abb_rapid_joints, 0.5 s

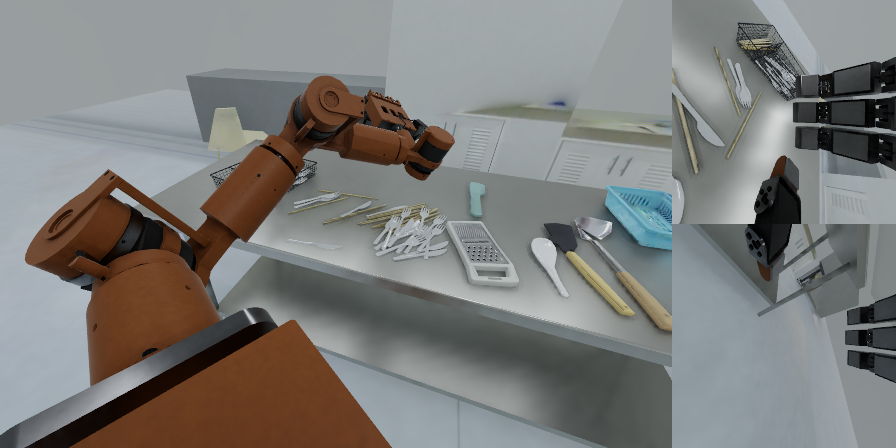R joints 109 -81 -140 -45 -98 95 148, 501 -437 -225, 58 13 -80, -15 99 5, 114, tips -129 -30 147, -227 -163 111, -203 -195 108, -176 -221 95. L joints -29 78 -124 55 -37 -88 94, 730 700 172, -12 25 -96, -37 89 28, 26, tips -133 66 123, -124 96 122, -98 121 121, -74 144 110. Torso joints 385. Base. Head 53 35. Camera 57 44 513, 50 65 -57, 80 -60 0
T_ROB_R: MoveAbsJ [108.9,-80.5,-140.4,-45.4,-98.3,94.6,147.8], vmax, fine, tool0;
T_ROB_R: g_MoveTo 114.0;
T_ROB_R: Set_thumb [-129.1,-29.7,147.3];
T_ROB_R: Set_index [-226.8,-162.6,111.0];
T_ROB_R: Set_middle [-203.3,-194.6,108.5];
T_ROB_R: Set_ring [-176.0,-220.9,95.5];
T_ROB_L: MoveAbsJ [-29.3,77.7,-123.5,55.2,-36.8,-88.2,93.8], vmax, fine, tool0;
T_ROB_L: g_MoveTo 25.6;
T_ROB_L: Set_thumb [-133.3,65.9,122.9];
T_ROB_L: Set_index [-123.6,96.0,121.6];
T_ROB_L: Set_middle [-98.1,120.6,121.3];
T_ROB_L: Set_ring [-74.1,144.4,109.7];
Set_torso [385.0];
Set_base [0.0,0.0,0.0];
Set_head [52.9,34.6];

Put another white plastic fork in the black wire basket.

T_ROB_R: Set_thumb [-129.0,-29.9,147.3];
T_ROB_R: Set_index [-226.6,-162.5,111.2];
T_ROB_R: Set_middle [-203.0,-194.4,108.8];
T_ROB_R: Set_ring [-175.3,-220.4,96.1];
T_ROB_L: MoveAbsJ [-15.1,96.3,-137.9,47.2,-35.9,-108.7,84.3], vmax, fine, tool0;
T_ROB_L: g_MoveTo 25.0;
T_ROB_L: Set_thumb [-133.1,65.9,122.9];
T_ROB_L: Set_middle [-98.3,120.7,121.3];
T_ROB_L: Set_ring [-74.2,144.5,109.7];
Set_base [0.0,0.0,-0.3];
Set_head [52.8,34.7];
